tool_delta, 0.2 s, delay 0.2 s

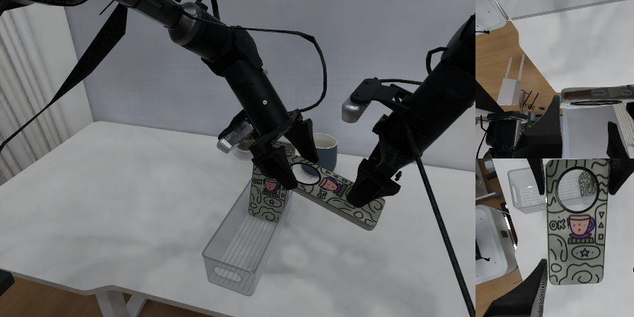R 192 293 407, -32 92 21, 54 -1 84, 98. L 100 308 454, 52 79 -33, 53 0 85, 79. Camera 516, 0 54 84, 100 0 0

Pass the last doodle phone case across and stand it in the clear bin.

R441539463491497524501 L495500466498518528489
